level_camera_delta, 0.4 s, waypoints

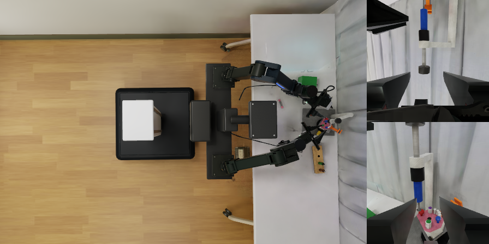R 785 1812 4, 86 -2 51, 51 0 -86, 35. L 764 1707 90, 81 19 -56, 57 0 82, 60. Camera 1983, 2 100 2, 100 -2 0

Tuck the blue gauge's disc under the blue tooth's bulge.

R488401495491511519521 L499654497497496494524
